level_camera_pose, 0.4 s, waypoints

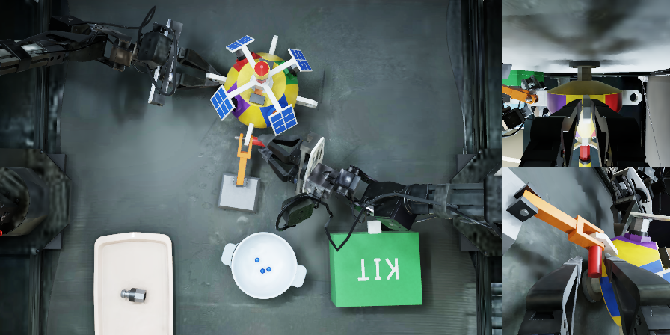R 13 841 106, -86 26 44, 2 -84 54, 21. L -81 844 231, 93 29 -22, 23 0 97, 8. Camera 907, -1 100 8, 100 1 0
R503710277414526544502416554021 L480711308593529478523500597008

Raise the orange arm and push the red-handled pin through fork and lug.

R512706271414529542503421561026 L480711308593529478523500597000
